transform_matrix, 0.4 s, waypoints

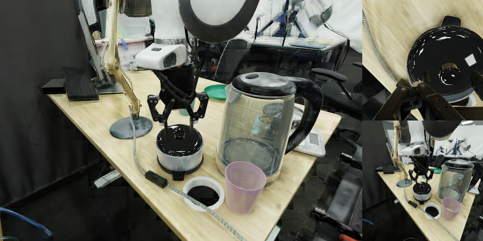R 509 269 94, -1 0 -100, -58 -82 0, 60. Camera 204 530 349, 65 -58 -49, -67 -74 -2
matrix: 0.817 -0.577 -0.006 0.509 -0.577 -0.817 0.001 0.269 -0.005 0.002 -1.000 0.094; gripper: 0.060

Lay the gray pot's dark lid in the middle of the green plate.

matrix: 0.822 -0.570 -0.001 0.510 -0.570 -0.822 0.000 0.268 -0.001 0.001 -1.000 0.091; gripper: 0.006
